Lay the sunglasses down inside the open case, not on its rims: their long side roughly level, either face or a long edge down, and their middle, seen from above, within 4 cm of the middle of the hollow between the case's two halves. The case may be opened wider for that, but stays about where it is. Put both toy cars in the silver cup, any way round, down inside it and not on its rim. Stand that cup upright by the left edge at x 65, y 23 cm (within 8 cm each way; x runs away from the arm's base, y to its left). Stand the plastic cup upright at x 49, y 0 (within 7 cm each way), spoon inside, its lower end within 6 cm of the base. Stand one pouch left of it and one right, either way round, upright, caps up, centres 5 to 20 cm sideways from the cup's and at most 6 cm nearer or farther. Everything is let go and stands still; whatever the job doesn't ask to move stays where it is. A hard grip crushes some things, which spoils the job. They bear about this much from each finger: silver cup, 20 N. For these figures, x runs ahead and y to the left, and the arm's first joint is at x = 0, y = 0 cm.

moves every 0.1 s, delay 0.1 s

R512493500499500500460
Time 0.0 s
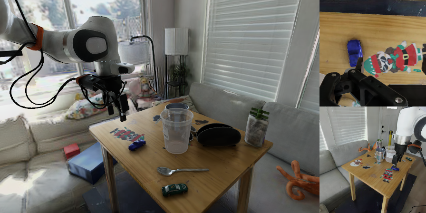C523 R455579405506600498433505574088e388491306

R523486501499500499460
R544473501497499498460
R561463500494499497460
R573457501492498497469
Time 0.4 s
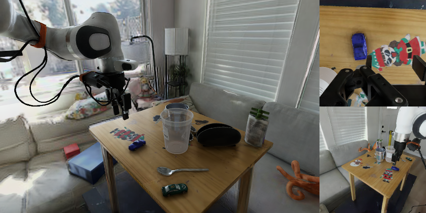C523 R461575405508600498434507574060e390491308

R578455503491498497480
R579456505491498498490
R579457506491498498500
R569470506492498499500
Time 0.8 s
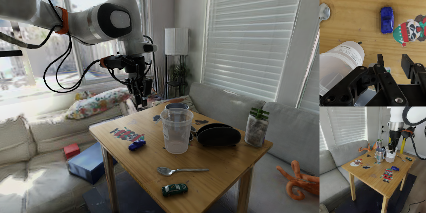C523 R482561405512599492434514573034e399491316

R559483504494498500500
R539493503495498500500
R523497502496499501500
R511496500497499500500
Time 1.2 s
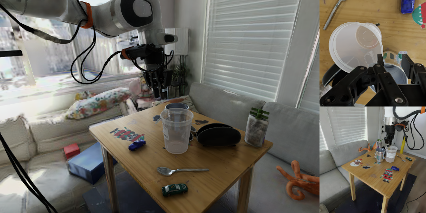C523 R497557406513598488433518572034e409493324

R505495499
R503494497
R503495496
R502496498
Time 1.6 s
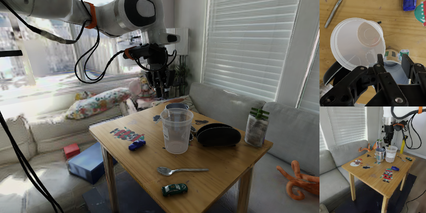C523 R499556406513598487433518572034e411494325

R502498499
hold
hold
hold
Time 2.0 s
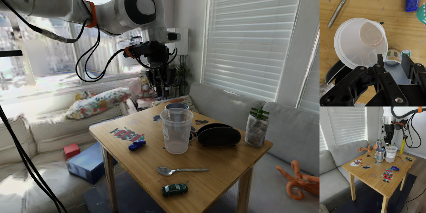C523 R499555406513598486433519571034e411494325

hold
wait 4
R502515495
R505530490
R508546488
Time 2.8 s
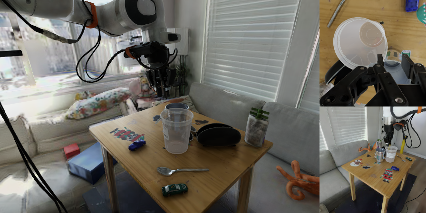C523 R499557405513598485433519571034e411494326

R510556489
R509550492
R507540493
R504524496
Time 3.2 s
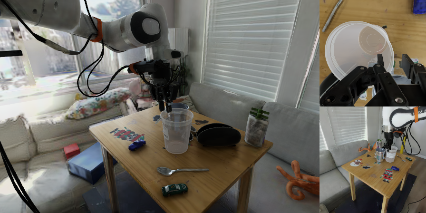C523 R502570403512598484432520571034e412494326

R503512497503500498500
R502505498503500498500
R503502498503500498500
R502502498503500498500
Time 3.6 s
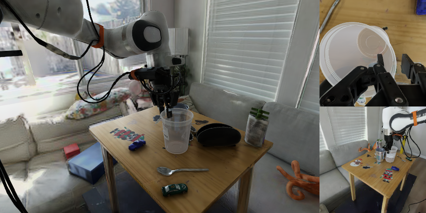C523 R502574402511598484432520571034e413495326

R502502498503500498500
R501502497
R499501497
R498499498
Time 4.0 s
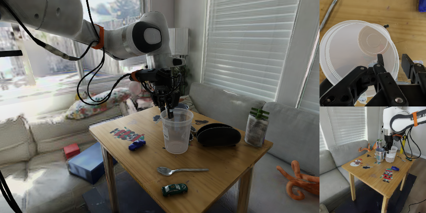C523 R503575402513598485433520571034e412494325

R498499500
R498499501
R499500502
R499501502
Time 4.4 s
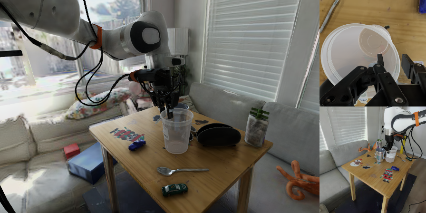C523 R503574401514598486433520571034e411494324

R500501502
hold
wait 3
R500501502500500501466
R500501502500500501466
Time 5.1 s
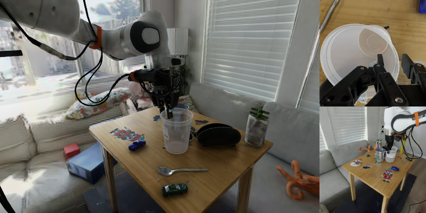C523 R502575401514598486433520571033e411494324

R500501502500500501468
R501501502500500501479
R501500501500500500489
R501500501500500500495
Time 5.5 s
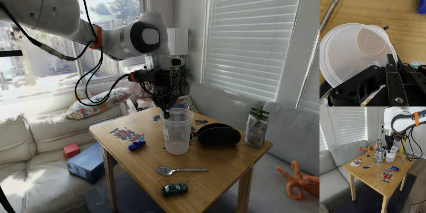C523 R502575402513598486432519571005e411494324

R501500501500500500495
R501500501500500500495
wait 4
R497491499
R494482498
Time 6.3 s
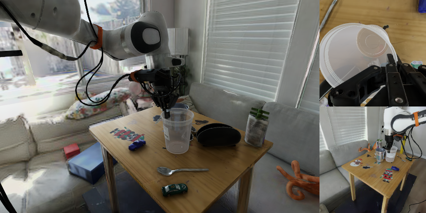C523 R503575402513598486432519571005e411494324

R473477491
R451475483
R449488480
R454503479
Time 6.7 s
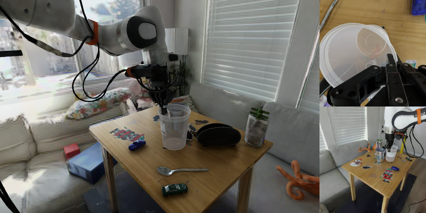C523 R498570403513598487431518570005e409493323

R468514480
R480520484499503500495
R489515490500503499495
R493509493501503498495
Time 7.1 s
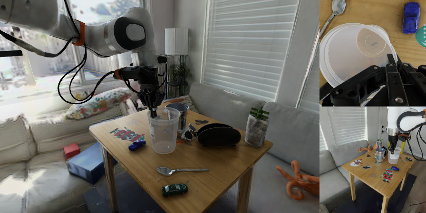C523 R490573399512598485430519569005e403492319

R494502495501503498495
R495499495501503498495
R495499495501503498495
R495499495501502498495
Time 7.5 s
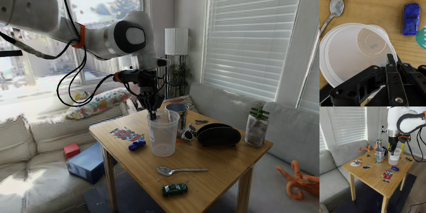C523 R489575399512598485431519570005e403492319

R495499495
R496499496
R497499497
hold
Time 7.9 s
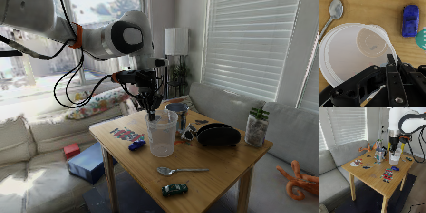C523 R488574398513598486432519571005e402491317

hold
R502500501
R502500501
R502500501
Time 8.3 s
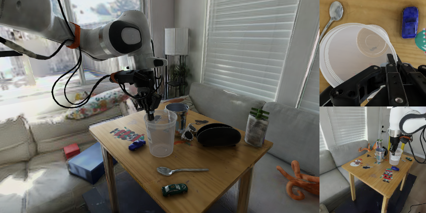C523 R488574397513598486432519571005e401491316

R502500501
R502500501
R502500501
R502500501
R502500501
R502500501500500500530
R502500501500500500530
R502500501500500500529
R502500501500500500519
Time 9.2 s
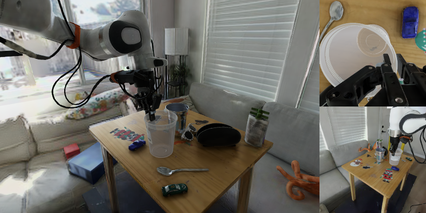C523 R488574397513598486432519571021e401491316

R500490502500500500509
R499480504
R503462498499504502500
R507447490498508505500
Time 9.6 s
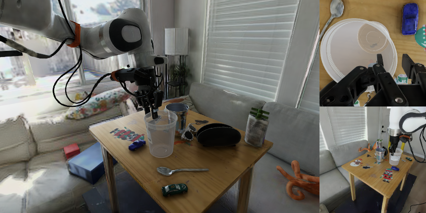C523 R489572398514598487433519571036e401491317

R526452472498515509500
R544464457499521512500
R557484448501527516500
R563497445502530519500
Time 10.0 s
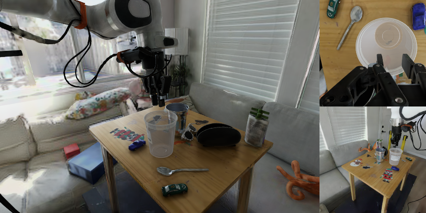C523 R497558389508598484443518580036e405492318

R564508448504531520500
R563513452505531519500
R558523458505528517500
R554532462505526516500
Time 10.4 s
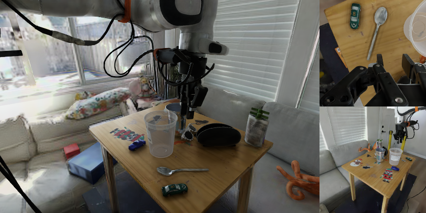C523 R518560369489599488469508595036e420496322

R532539479505519512500
R512543494504514510500
R498528505503508507500
R494512511503504503500
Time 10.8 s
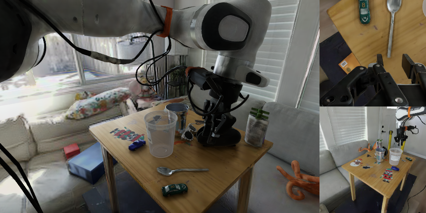C523 R530573359476597493487503599036e434502324

R493500510504502501500
R493495508504502501500
R493495507504502501500
R493495507504502501500
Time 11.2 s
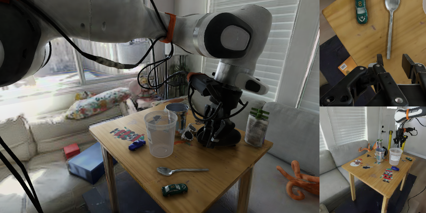C523 R530576360475597494488503599036e435503325

R494495505503501501500
R494496502
R495499500
R496501498
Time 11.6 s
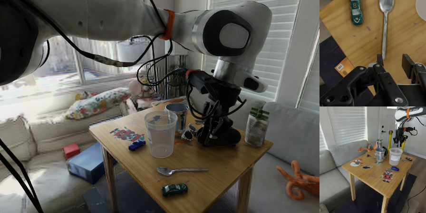C523 R529575362475597497489501599036e434503325

R497502498
R498502498
R498501499
hold
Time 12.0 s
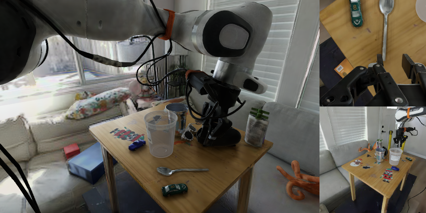C523 R528575362474596497490500599036e434503324

hold
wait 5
R497514499500501500500
R493528499
R489545500500503499500
